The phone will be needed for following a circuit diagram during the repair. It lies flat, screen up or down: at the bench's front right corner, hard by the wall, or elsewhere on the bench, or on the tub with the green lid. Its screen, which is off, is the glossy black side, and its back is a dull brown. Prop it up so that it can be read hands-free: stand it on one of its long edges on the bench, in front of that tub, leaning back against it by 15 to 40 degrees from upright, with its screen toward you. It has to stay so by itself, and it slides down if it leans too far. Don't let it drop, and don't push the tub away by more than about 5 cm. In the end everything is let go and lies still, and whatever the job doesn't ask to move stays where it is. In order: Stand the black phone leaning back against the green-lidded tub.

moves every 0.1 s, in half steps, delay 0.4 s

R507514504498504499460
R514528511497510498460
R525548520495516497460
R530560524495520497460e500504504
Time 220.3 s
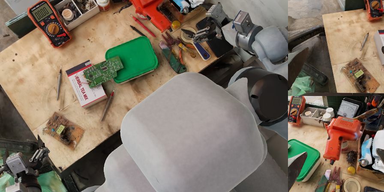C581 R533776356434558548559500581102e629729241 L406779257467559574591499542101e500734142

R529560521495520497460e505500508
R527562517493518496460
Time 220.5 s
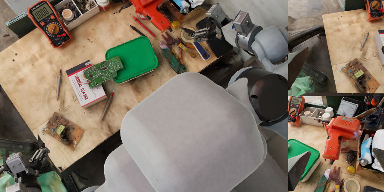C581 R534778357436559549561501579074e628730240 L406779257467559574591499542101e500734142

R529564521493520496465
R532566525493522496478
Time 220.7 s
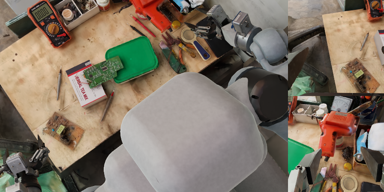C581 R537782359439560552565501576056e628731240 L406779257467559574591499542101e500734142

R518542513497512498492e505504515
R518542513497512498500e511500521
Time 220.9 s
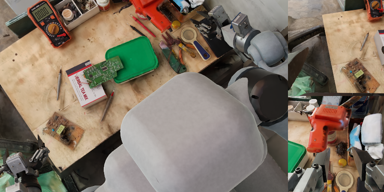C581 R540788361443562555570501571029e628731241 L406779257467559574591499542101e500734142

R527556517493516496500
R531568522493520496500
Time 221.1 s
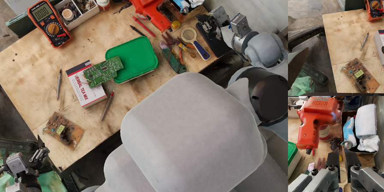C581 R543794364449564557575501566004e626734241 L406779257467559574591499542101e500734142

R517540515497512498500
R518542513495514497500e503510518
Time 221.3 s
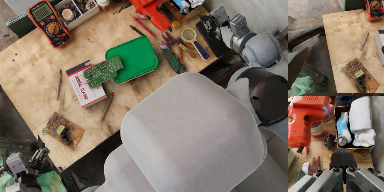C581 R545799366453565560579501562000e626735242 L406779257467559574591499542101e500734142

R527552521495518497500e500516523
R528566522493520496500
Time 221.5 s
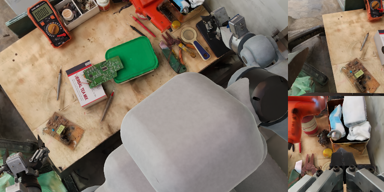C581 R548806368458567561583501556000e625737243 L406779257467559574591499542101e500734142

R518542513497512498500
R515542514496512500500e497514520
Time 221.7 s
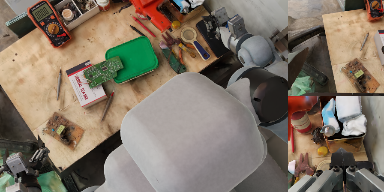C581 R550808369460568562585501553000e624739244 L406779257467559574591499542101e500734142

R522556521495516497500e496520528
R524560522496516495500
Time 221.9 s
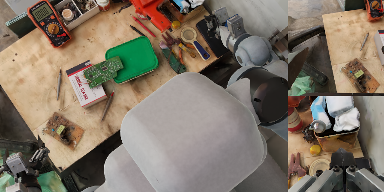C581 R554815372467570563589500546000e624741246 L406779257467559574591499542101e500734142

R508552521497510498500
R502546520497506501500
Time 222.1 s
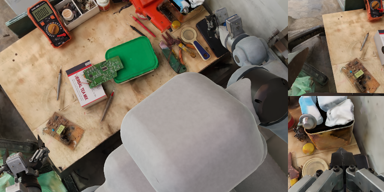C581 R554818373469570564590501543000e622743247 L406779257467559574591499542101e500734142

R498540518e501514532
R499534513e506506532
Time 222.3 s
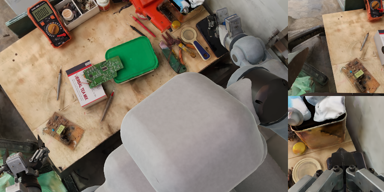C581 R557823376474572564592500538000e622745250 L406779257467559574591499542101e500734142

R495526511
R494522510
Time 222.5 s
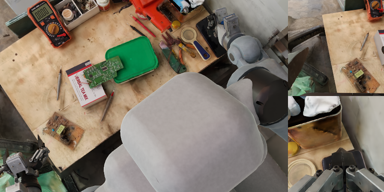C581 R558829378476573564594500535000e620748252 L406779257467559574591499542101e500734142

R496516510
R499514509e508500521
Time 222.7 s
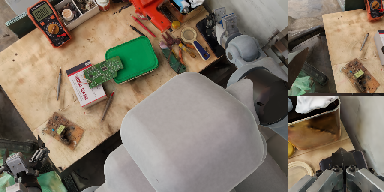C581 R558832379476573564594500534000e620749254 L406779257467559574591499542101e500734142

R499510506e511496521
R497510505
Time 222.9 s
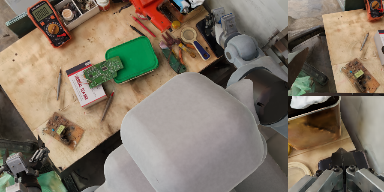C581 R557834380476573564594501534000e620750256 L406779257467559574591499542101e500734142

R497512505
R497512508
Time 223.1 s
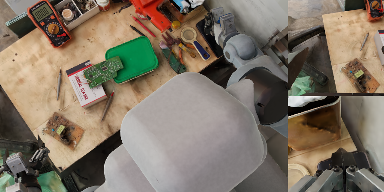C581 R557836381476573564594501534000e620750258 L406779257467559574591499542101e500734142

R499508506
R498504503
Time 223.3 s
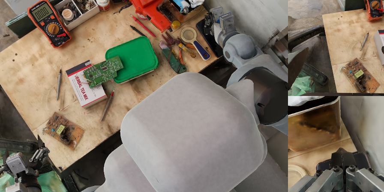C581 R557836381476573564594500534000e621750259 L406779257467559574591499542101e500734142

Re507496511
Re508496510
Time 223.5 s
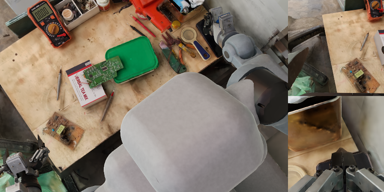C581 R556838382476573564594500534000e620751260 L406779257467559574591499542101e500734142

hold
hold
